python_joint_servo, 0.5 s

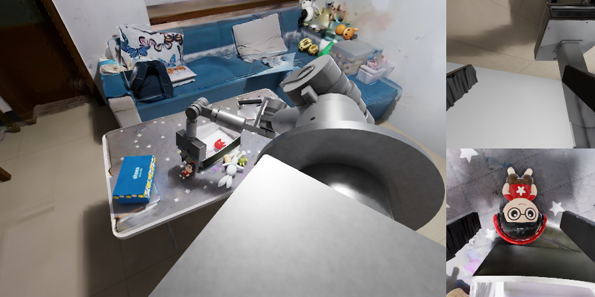R joints 129 -45 -115 -63 54 92 -71, 580 -468 59, 2 21 -98, 100 -8 0, 89. L joints 9 77 -138 13 42 119 -16, 542 450 161, -73 0 -68, 0 -100 0, 96. Torso joints 144. Base. Head -52 48. Camera 40 -49 918, 41 -53 -75, -80 -60 -1
right.servo_j([2.260, -0.785, -1.999, -1.097, 0.944, 1.599, -1.246])
right.gripper.move(0.089)
left.servo_j([0.163, 1.337, -2.400, 0.220, 0.739, 2.080, -0.288])
left.gripper.move(0.096)
torso.move(0.144)
base.move(0.000, 0.000, 0.000)
head.move(-0.916, 0.839)

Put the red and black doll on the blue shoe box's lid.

right.servo_j([2.253, -0.794, -2.006, -1.068, 0.940, 1.570, -1.261])
